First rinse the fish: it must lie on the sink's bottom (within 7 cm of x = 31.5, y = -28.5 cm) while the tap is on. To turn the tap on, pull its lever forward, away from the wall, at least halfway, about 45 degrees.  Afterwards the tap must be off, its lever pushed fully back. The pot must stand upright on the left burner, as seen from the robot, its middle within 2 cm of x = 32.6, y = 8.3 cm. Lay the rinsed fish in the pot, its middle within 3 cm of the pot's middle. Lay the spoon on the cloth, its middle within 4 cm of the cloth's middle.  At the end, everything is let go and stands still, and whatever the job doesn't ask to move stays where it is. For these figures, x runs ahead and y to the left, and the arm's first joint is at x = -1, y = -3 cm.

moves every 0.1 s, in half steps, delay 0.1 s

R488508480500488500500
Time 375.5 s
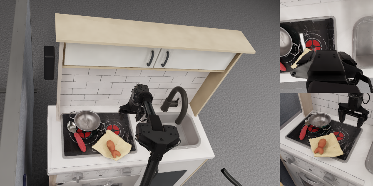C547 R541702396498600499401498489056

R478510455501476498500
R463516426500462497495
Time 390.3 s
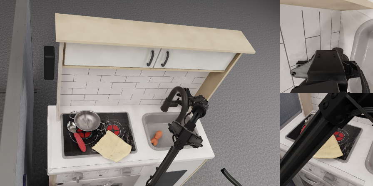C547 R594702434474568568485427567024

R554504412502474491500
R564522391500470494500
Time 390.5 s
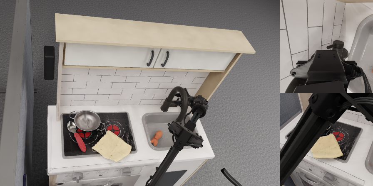C547 R594702427466569564472427563025

R570532384501468493500
R559534385501466493500
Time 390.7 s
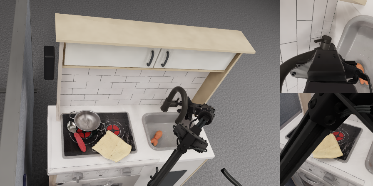C547 R597705417457569559461428557025

R549532387499464492500
R526534396496462489500
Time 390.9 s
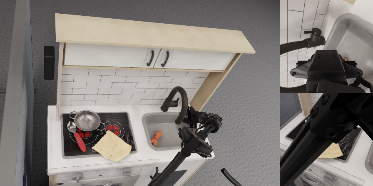C547 R599708407450570552450428548025

R507536406495462488500
R479530422496462486500
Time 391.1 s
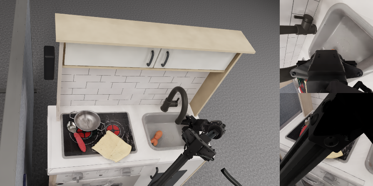C547 R598712399446573542439431540025

R459526437497460485500
R439518454496460480500
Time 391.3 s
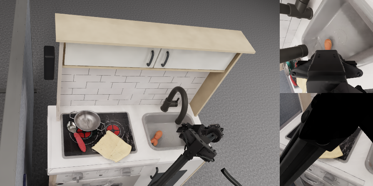C547 R594714392443575532431434531025

R424516469495460478500
R407504479498458477506
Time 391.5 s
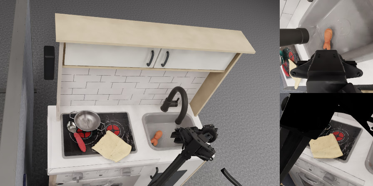C547 R585717389444580522423440521025

R402498482498460475506
R402490485499464473507
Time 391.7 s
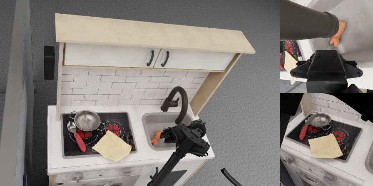C547 R574717388448585513416447510030

R401486487502466473500
R401484484504468474505
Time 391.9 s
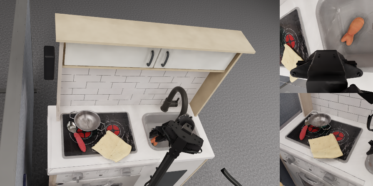C547 R564716387455589507411455497034

R401482481504470474500
R401480481504470474505
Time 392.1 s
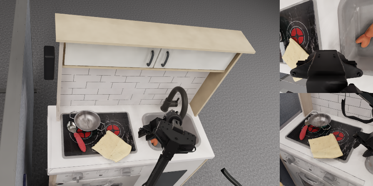C547 R553714385462593503408463488036

R401482484505470475500
R399484483507470477500
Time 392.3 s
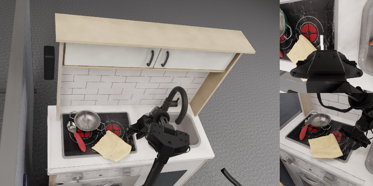C547 R542712383470595500407471478040

R401484481505472475500
R401484481506470474500
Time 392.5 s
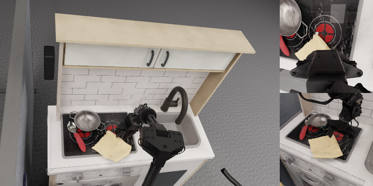C547 R531711381478598498407479470040

R396488483507470477500
R395490484508470478500
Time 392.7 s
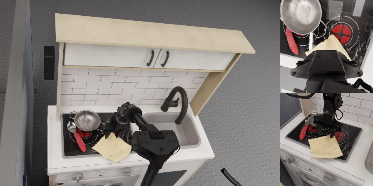C547 R521711378488599496409487461040

R395490484507470477500
R416510481504478485500
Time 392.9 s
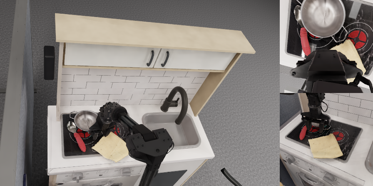C547 R510708377495600500412496452040

R439532479502486491500
R472536487500496494500
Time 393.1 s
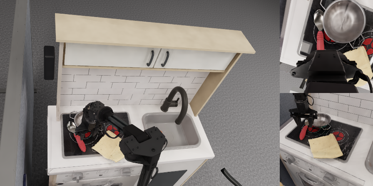C547 R502710373498600499416498446040

R490532494
R503518503
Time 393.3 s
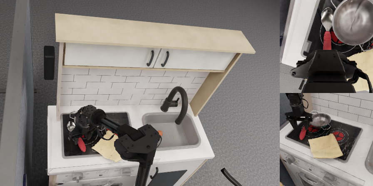C547 R499713373499600499416498446040

R510508506
R513504509
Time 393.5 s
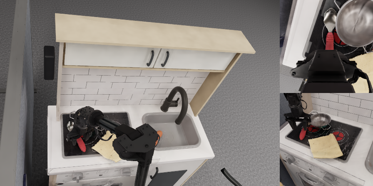C547 R499713372499600499416498445040

R513504509
R515504510
R511504509
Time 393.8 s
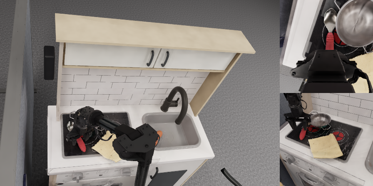C547 R499713372498600500416498445040

R506502505
R506502502
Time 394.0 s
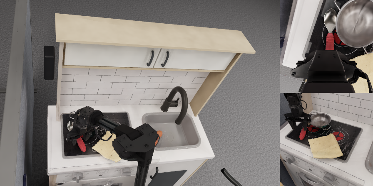C547 R499713373499600500416499445040

R505500504
R502500504
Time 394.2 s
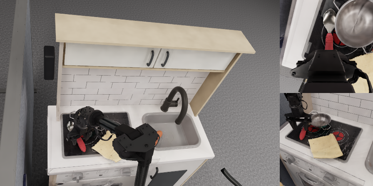C547 R499713373499600500416499446040

hold
hold
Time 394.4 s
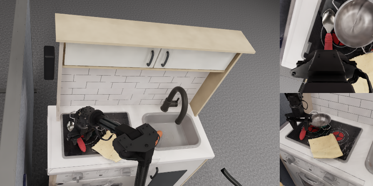C547 R499713373499600500416499446040

hold
R500518500
R500536500
R503538497
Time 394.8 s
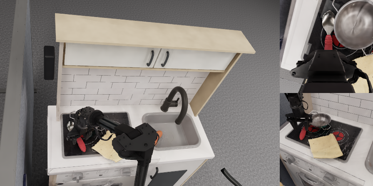C547 R499716374498600502416499446040

R502532494
R503516497498500499460
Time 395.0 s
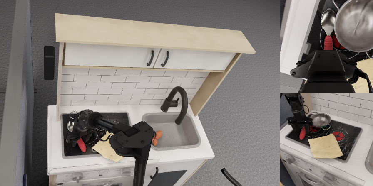C547 R499719374498600501416499446040

R501506496498500499460
R500502497498500499475
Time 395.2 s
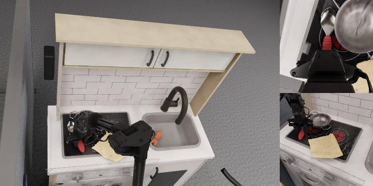C547 R499720374498600501416499446022

R500502497500500500478
R500502497500498500478
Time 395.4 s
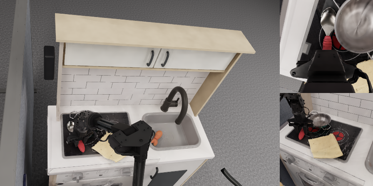C547 R499720374498600501416499446022

R500502497498500499478
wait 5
R500478500
R500454500
R513434498502504501490
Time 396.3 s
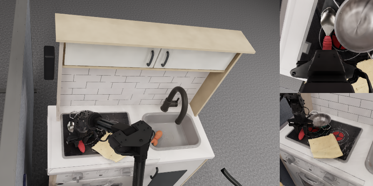C547 R500719372501600497416499446022

R523420498505510504490
R553438493507526504490
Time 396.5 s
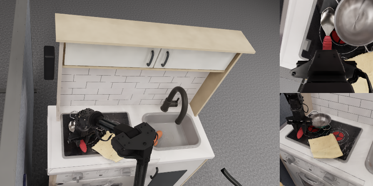C547 R501712372500600498414499448022

R581468488506542502490
R598486481502548501490
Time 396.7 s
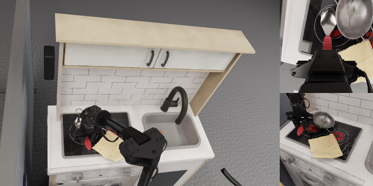C547 R509709369501600497408500461022

R601488483503550503490
R590498487506546502490
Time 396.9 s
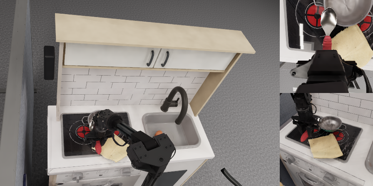C547 R519709367501600497403500477022

R581512488506542502490
R548532493504522501490
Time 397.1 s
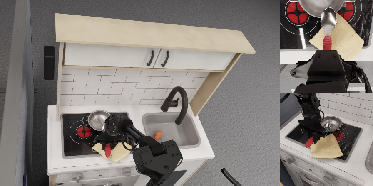C547 R527711366500600498400500491022

R518544500504508501490
R503538503
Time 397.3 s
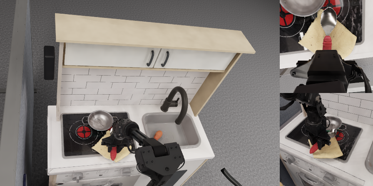C547 R529714367499600502400499495022

R503532497
R500514500499500502514
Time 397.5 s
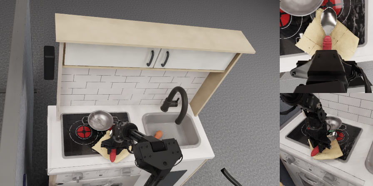C547 R530718366499600501400500495022

R499504502500500500512
R500500503500500500509
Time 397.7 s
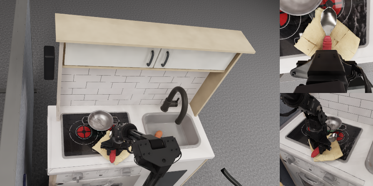C547 R530718366500600501400500495033

hold
hold
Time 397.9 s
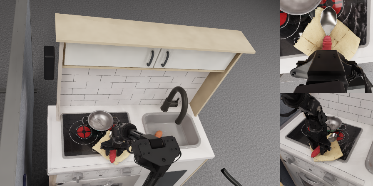C547 R530719366500600500400500495033

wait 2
R499474502
R500450500
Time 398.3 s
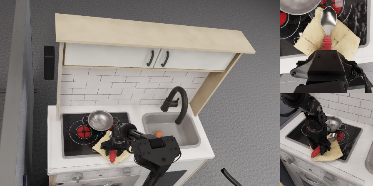C547 R530718365500600498400500495033

R489444509504488495500
R478444526511476493500
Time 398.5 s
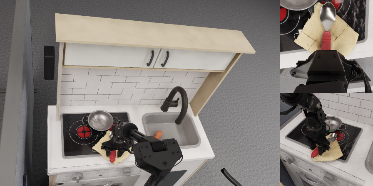C547 R530713365501600498400501494033

R471468531510464488500
R459486533512454486500
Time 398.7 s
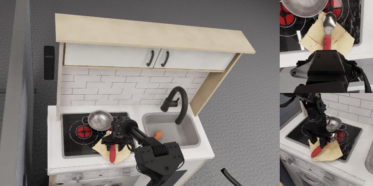C547 R528709369505600503401506485033

R454496532509450484500
R454498532507450482500
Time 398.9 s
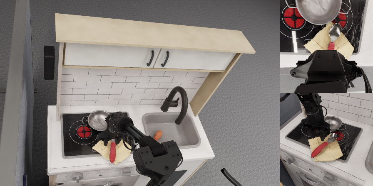C547 R525708373510599508406512468033

R454500532507450482495
R456502531507450482495
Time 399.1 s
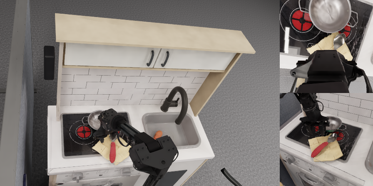C547 R521708376515598514414519453031

R453502531509450484495
R453502531510452482500
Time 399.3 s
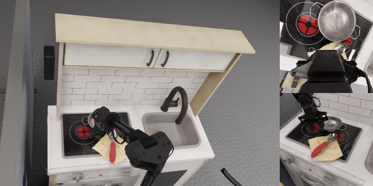C547 R517708380519596519424526440028

R457508532506464487500
R457516535504474493500
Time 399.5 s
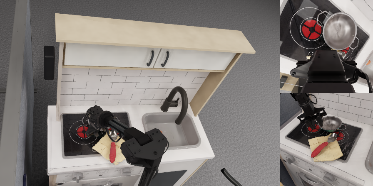C547 R514708383521595524435531431027

R467516532501486496500
R475518523500494497500
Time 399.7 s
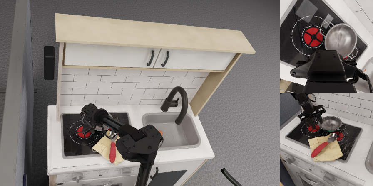C547 R511710387521594525438533428027

R487510510
R495504503
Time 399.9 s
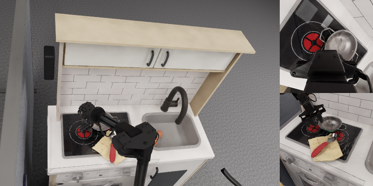C547 R509711388521594525439533428027

R496498502
R494498500
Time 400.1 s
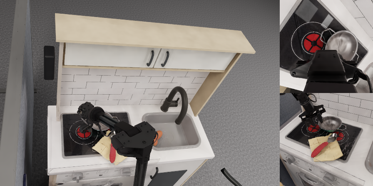C547 R509711388521594525439533428027

R496498499
R497500500
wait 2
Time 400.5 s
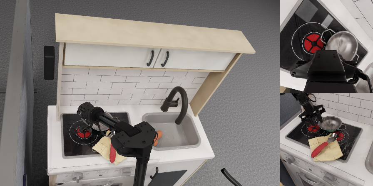C547 R509711388521594526439533428027

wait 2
R505518504
R508534509
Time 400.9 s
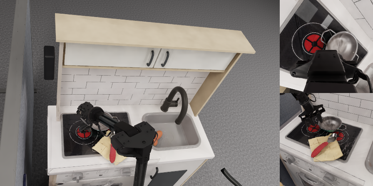C547 R509712388521594526440534427027

R509536511
R512532508
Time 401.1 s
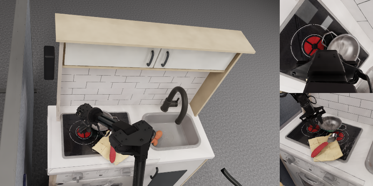C547 R508716389521594527442534426027

R507516504500500500473
R507506501500502500473
